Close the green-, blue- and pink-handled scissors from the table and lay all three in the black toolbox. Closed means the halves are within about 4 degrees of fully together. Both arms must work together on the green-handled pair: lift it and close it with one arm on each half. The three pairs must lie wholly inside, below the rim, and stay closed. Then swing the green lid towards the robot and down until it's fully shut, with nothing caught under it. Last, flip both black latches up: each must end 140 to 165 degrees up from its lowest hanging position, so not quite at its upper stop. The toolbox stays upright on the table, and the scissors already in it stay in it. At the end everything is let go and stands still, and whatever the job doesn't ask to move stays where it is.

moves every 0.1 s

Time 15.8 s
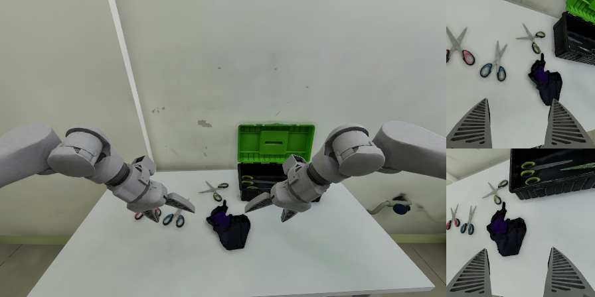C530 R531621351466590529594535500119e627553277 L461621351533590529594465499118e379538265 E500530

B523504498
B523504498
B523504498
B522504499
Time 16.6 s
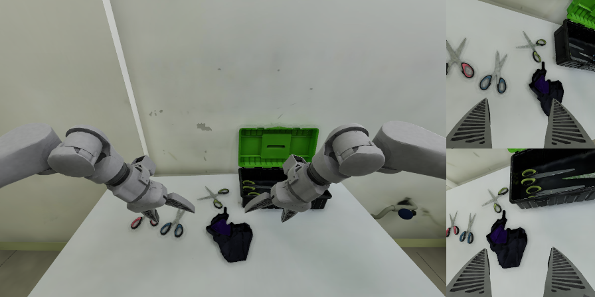C530 R532622349466590529594535500119e628554275 L462621349533590529594465499118e380538263 E500530

B522504499
B522504499
B522504498
B522504498
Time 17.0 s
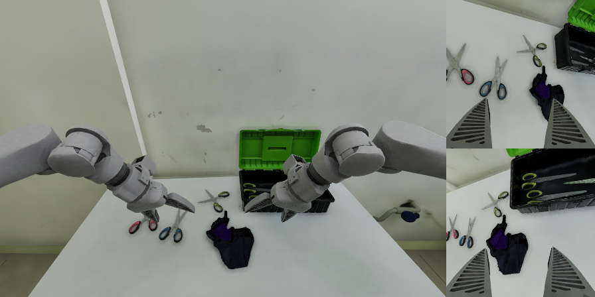C530 R531621349466590528594535501119e627553276 L461621349533590530594465500118e380538262 E500530

B522504498
B522504499
B522504499
B522504498
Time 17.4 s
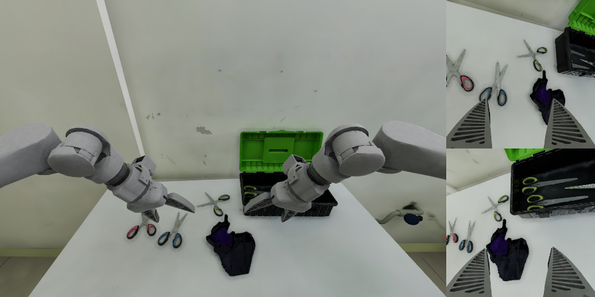C531 R533618349466590528594535501119e629550276 L462618348533590529594465500118e381535262 E500530

B522504498
B522504498
B522504499
B523504499
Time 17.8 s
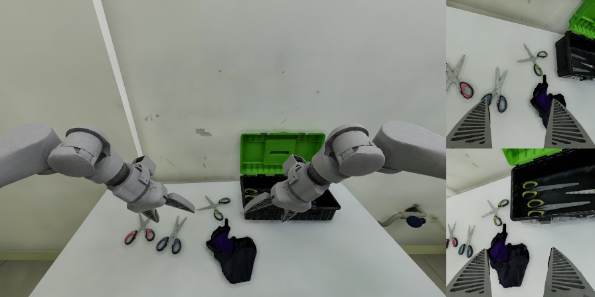C530 R535620351466590528594535502119e632552279 L465619350533590530594465501118e385536263 E500530

B523504499
B523504498
B522504498
B522504498
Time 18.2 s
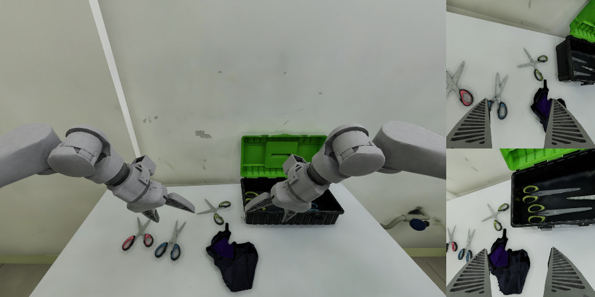C531 R531625350466590528594535501119e627557277 L460624350533590530594465500118e379541263 E500530

B522504499
B522504499
B522504499
B522504498
